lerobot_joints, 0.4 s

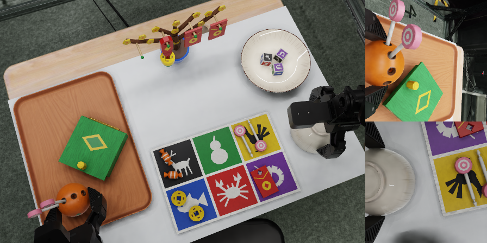R joints -35 -63 69 -114 13 45 63, 362 -293 15, 0 0 -100, 100 9 0, 108. L joints 63 23 -9 -131 30 0 43, 196 287 41, 67 31 -68, 42 -91 0, 76. Camera 150 39 877, 26 0 -96, -1 -100 0
{"right_j1.pos": -35.2, "right_j2.pos": -63.3, "right_j3.pos": 68.6, "right_j4.pos": -113.6, "right_j5.pos": 12.9, "right_j6.pos": 44.6, "right_j7.pos": 63.2, "right_grip.pos": 100, "left_j1.pos": 62.6, "left_j2.pos": 23.3, "left_j3.pos": -9.4, "left_j4.pos": -131.2, "left_j5.pos": 29.5, "left_j6.pos": 0.4, "left_j7.pos": 43.2, "left_grip.pos": 70}

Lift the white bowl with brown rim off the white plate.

{"right_j1.pos": -36.2, "right_j2.pos": -64.6, "right_j3.pos": 67.9, "right_j4.pos": -116.2, "right_j5.pos": 12.9, "right_j6.pos": 45.9, "right_j7.pos": 64.9, "right_grip.pos": 100, "left_j1.pos": 68.2, "left_j2.pos": 30.3, "left_j3.pos": -7.4, "left_j4.pos": -139.0, "left_j5.pos": 28.9, "left_j6.pos": 0.7, "left_j7.pos": 38.7, "left_grip.pos": 32}
